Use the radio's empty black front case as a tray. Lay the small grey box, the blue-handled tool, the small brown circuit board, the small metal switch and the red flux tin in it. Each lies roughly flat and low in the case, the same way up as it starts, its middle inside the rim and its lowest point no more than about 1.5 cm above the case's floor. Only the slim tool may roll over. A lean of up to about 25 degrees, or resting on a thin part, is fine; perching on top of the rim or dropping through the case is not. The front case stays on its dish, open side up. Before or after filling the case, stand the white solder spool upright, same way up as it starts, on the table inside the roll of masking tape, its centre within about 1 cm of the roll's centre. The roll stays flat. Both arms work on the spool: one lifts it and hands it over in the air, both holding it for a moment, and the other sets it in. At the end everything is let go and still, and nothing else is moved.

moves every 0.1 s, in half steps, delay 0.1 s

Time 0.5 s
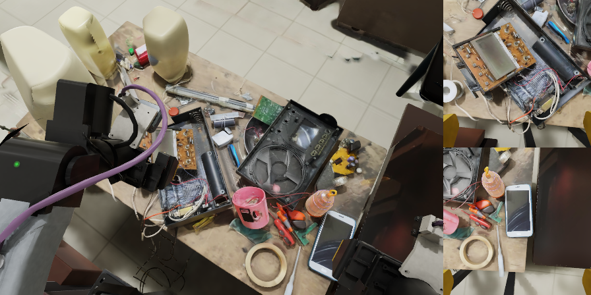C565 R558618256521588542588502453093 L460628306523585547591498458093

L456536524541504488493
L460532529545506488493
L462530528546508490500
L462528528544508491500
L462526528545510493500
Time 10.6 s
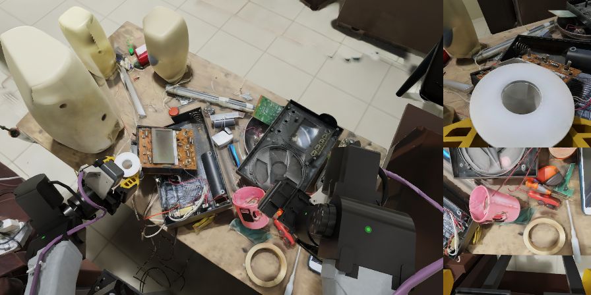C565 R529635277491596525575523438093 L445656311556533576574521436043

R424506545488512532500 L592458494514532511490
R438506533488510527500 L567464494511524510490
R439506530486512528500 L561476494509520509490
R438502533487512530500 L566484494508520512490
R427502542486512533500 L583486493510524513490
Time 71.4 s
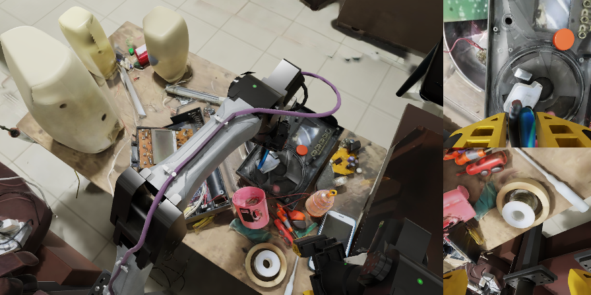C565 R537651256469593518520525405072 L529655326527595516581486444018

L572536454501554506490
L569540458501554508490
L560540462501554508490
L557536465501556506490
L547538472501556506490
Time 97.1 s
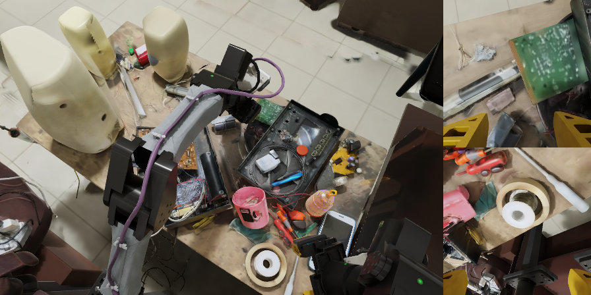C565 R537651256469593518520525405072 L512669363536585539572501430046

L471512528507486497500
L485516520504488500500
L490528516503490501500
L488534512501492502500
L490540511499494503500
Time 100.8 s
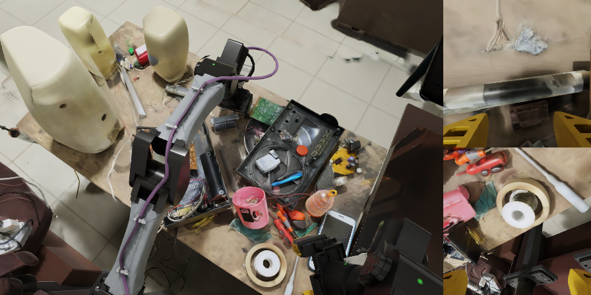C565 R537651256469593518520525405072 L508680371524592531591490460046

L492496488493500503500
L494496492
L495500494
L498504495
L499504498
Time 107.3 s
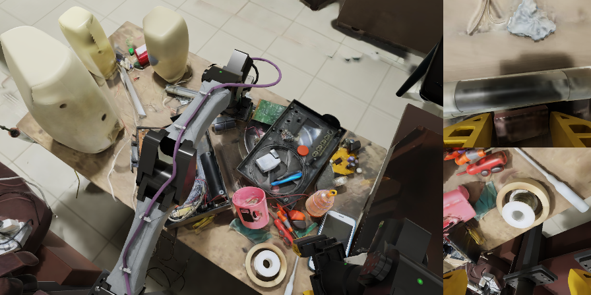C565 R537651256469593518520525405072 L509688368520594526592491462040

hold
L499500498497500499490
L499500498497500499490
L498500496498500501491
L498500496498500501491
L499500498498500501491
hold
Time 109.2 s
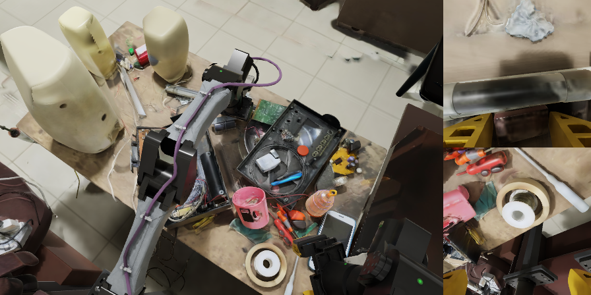C565 R537651256469593518520525405072 L510688368521594526592490462039

L497458508507500497490
L499442512511500495490
L499420513516500493490
L501398517520500491490
L502378519524500489490
L500356520528500489490
L510342508530510489490
L510356507528510489490
L517364490526518490490
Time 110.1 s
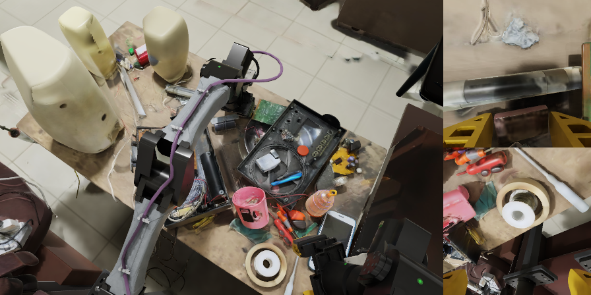C565 R537651256469593518520525405072 L511678369525592530591489459039

L531390466519524494490
L544404447516530497490
L558408443517532494490
L565414435515532495490
L563416436517530494490
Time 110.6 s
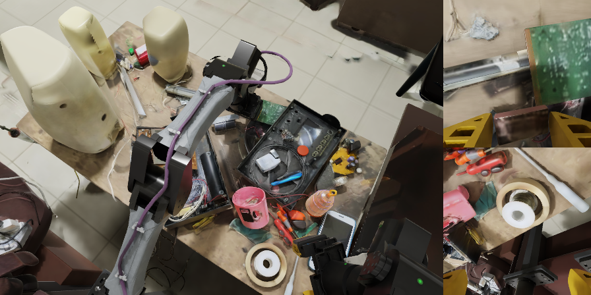C565 R537651256469593518520525405072 L518673359529592525584488446039

L558420443517526494490
L558424443516526493490
L560428444516526493490
L558430445516524493490
L561434441516526493490
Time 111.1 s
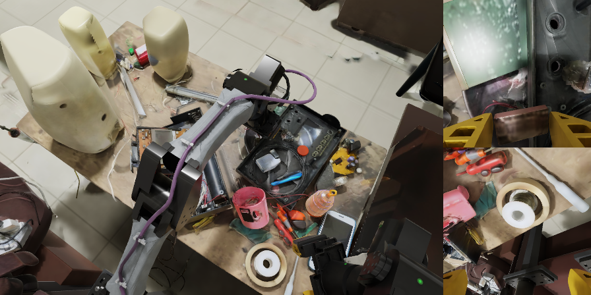C565 R537651256469593518520525405072 L528673345531594517574487434039

L561438441516526491490
L558440445514526492490
L557444448514528492490
L552448455513528490490
L545454458514526492490
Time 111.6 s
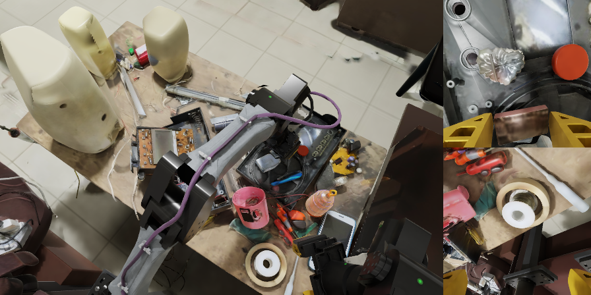C565 R537651256469593518520525405072 L540674332532594510563487423039

L528454474514520492490
L519464483512514492490
L516468493510508493490
L515472495510506493490
L518470496510506493490
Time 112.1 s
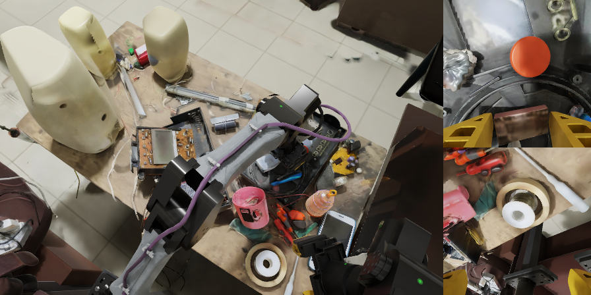C565 R537651256469593518520525405072 L542676327532595506557486419039

L514476498510506493490
L512482501509504496490
L509488505507504497490
L509490505507504497490
L509496505507504497490
L509502505505504498490
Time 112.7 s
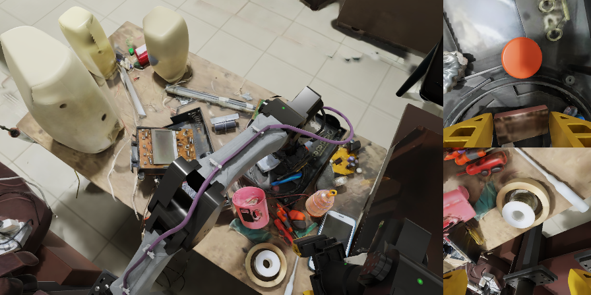C565 R537651256469593518520525405072 L543677326532595506557486419039

L509500505505504498490
L509498505507504497490
L510490507507504497490
L510486507509504496490
L510486507509504496490
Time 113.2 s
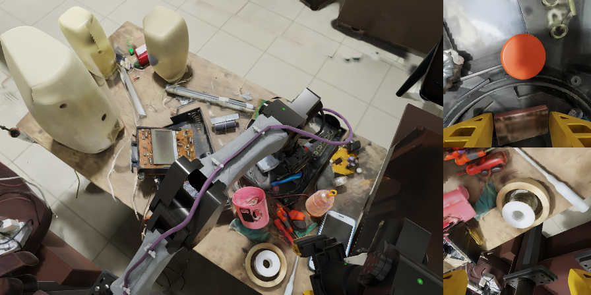C565 R537651256469593518520525405072 L543678326531595505557486419039

L510486507509504496490
L510486507509502496490
L509486505507502497490
L504488505505500498490
L500488504
L498490505
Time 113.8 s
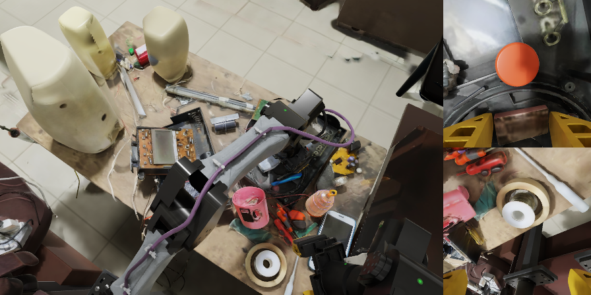C565 R537651256469593518520525405072 L545678326532594506555487418039

L497488503
L497488503
L497488503
L497488503
L497488503
L497488503
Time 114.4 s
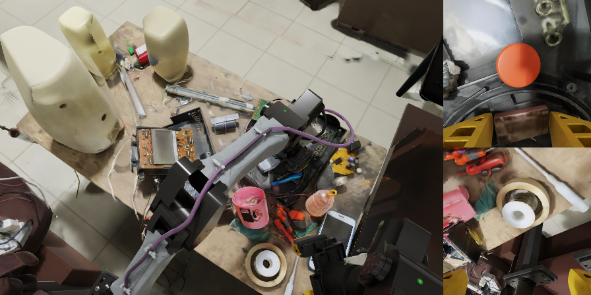C565 R537651256469593518520525405072 L544678327532595507555487418039

L499488503
L500490500
L500492500
L500496500
hold
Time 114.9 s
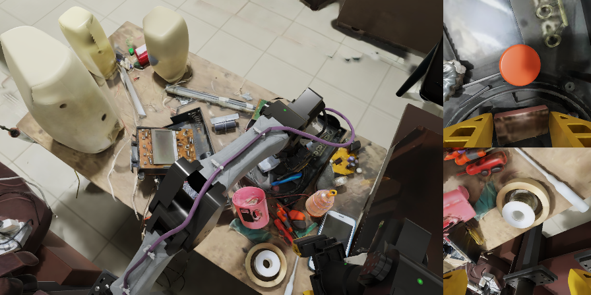C565 R537651256469593518520525405072 L544677327532594508555488418039

hold
hold
L499502498500500500514
L499502498500500500508
hold
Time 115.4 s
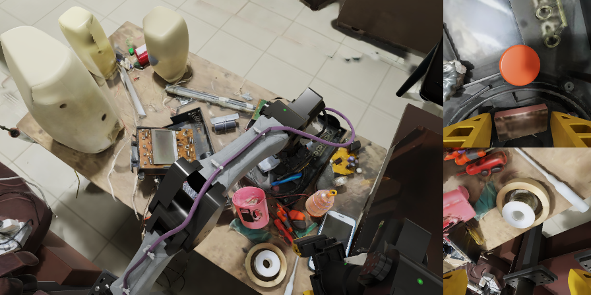C565 R537651256469593518520525405072 L544677327532594508555488418049

hold
hold
hold
hold
hold
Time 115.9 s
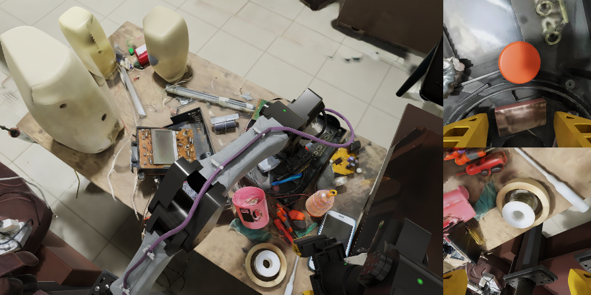C565 R537651256469593518520525405072 L544677327532594508555488418047

hold
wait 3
L500476500503500497500
L503452501506500493500
L481426491508494494511
L460410481508490499511
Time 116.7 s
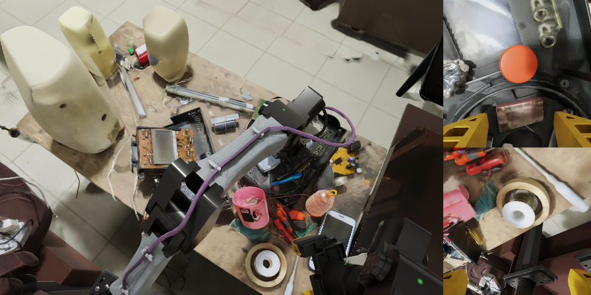C565 R537651256469593518520525405072 L544672327535593510555489417051

L438422469507486501517
L430442466504486505511
L419468462501484508506
L446490483500488509500
L441494487501486508509
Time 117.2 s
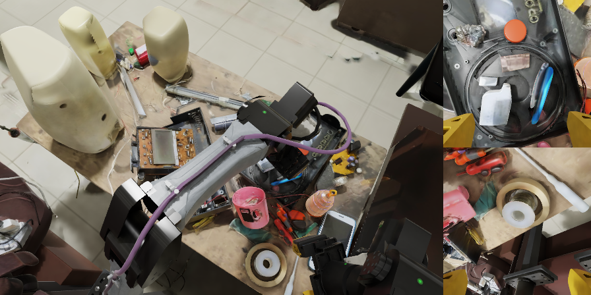C565 R537651256469593518520525405072 L532657318534592517559493420068

L435490483501486506509
L419484471501486508500
L443478486503488503500
L443476486503488503508
L436486481501488506508
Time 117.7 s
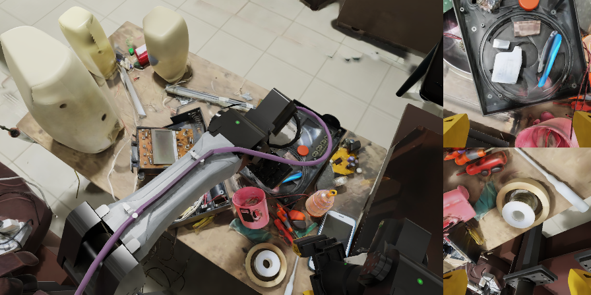C565 R537651256469593518520525405072 L522652314533592521564495423080

L421492470500488509505
L439492482499490507500
L437490478499490507500
L435494479497492508500
L428500471494492511500
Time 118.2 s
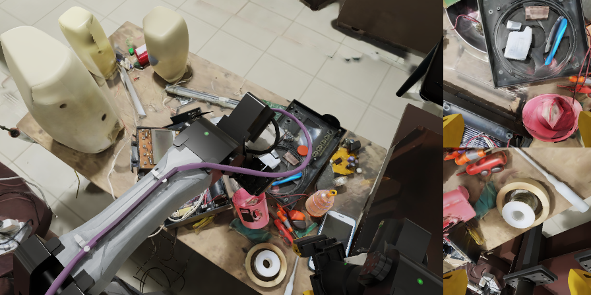C565 R537651256469593518520525405072 L510647309532591525567497426085

L434496475494492511500
L445500476494496511500
L452508480492498510500
L457514482492500510500
L462512484492500510500
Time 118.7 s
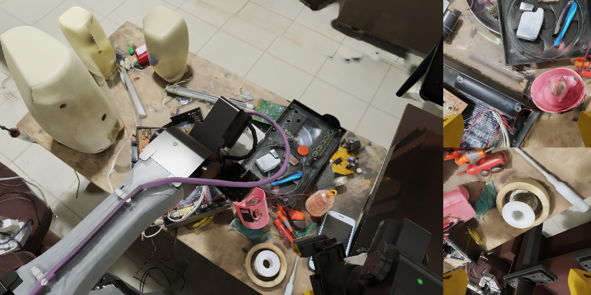C565 R537651256469593518520525405072 L501644306530591528571498429085

L467512484492502510500
L469510485493502510500
L469512485493502510500
L471512485491502509500
L477512488491502509500
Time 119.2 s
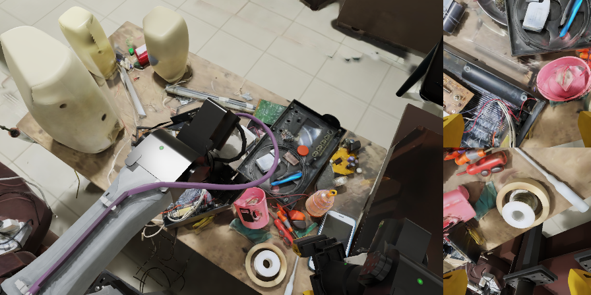C565 R537651256469593518520525405072 L498643305529591528571499429085

L482514490491502509500
L487514491493502508500
L489514490492502506500
L490514492492502506500
L490514492492502506500
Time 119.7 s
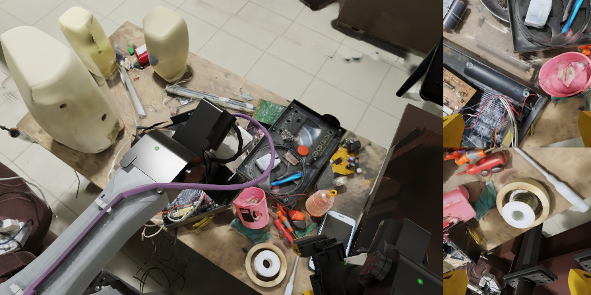C565 R537651256469593518520525405072 L496643304528592528570500429085

L492514493492502506500
L496512495494500505500
L498510496
L500508500
L502506504
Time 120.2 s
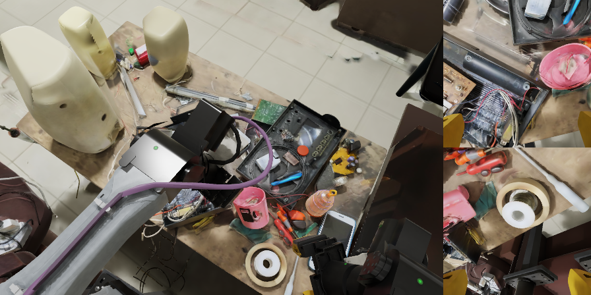C565 R537651256469593518520525405072 L495644303526593525570499429085

L502506504
L502504504
L502502504
L502498504
L502498504
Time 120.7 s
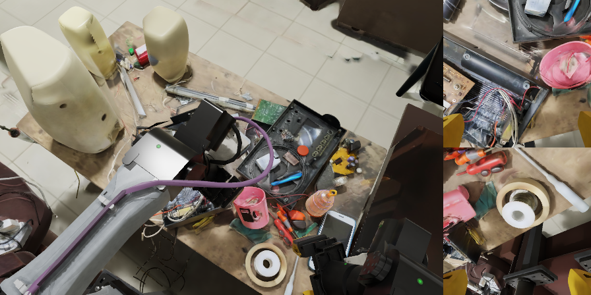C565 R537651256469593518520525405072 L495645303526594524570499429085

L502498504
L502496504
L502496504
L502496504
L501496502
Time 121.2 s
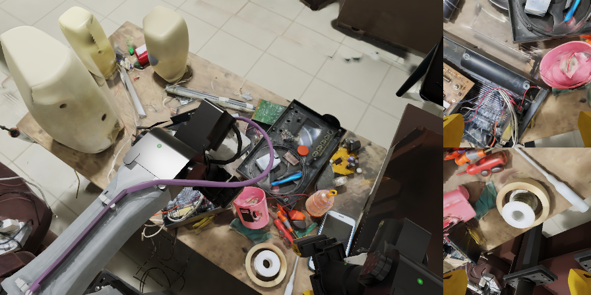C565 R537651256469593518520525405072 L495645303525594524570499429085

L501496502
L501496502
L501496502
L501496502
L501496502
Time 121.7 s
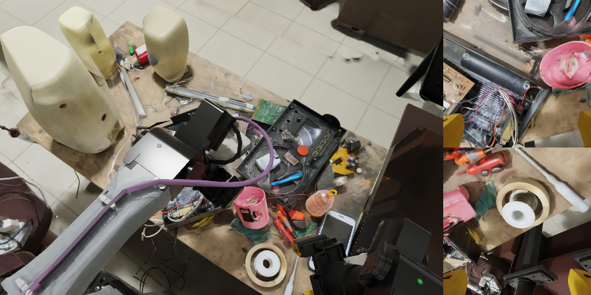C565 R537651256469593518520525405072 L495645303525594524570499429085

L501496502
L503496501
L501496502
L501496502
done
